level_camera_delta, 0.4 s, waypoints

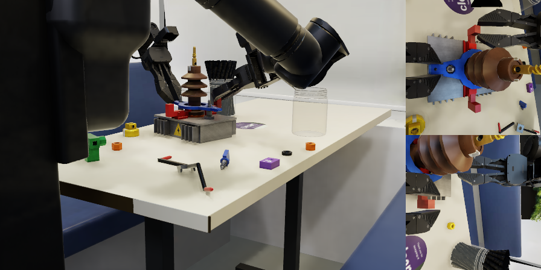R 48 184 1451, -58 46 67, 75 -2 66, 26. L -92 197 1472, 38 82 -43, -75 0 -66, 20. Camera 297, 0 21 98, 100 0 0

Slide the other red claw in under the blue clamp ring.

R519485479500500500501 L500500500500500500488
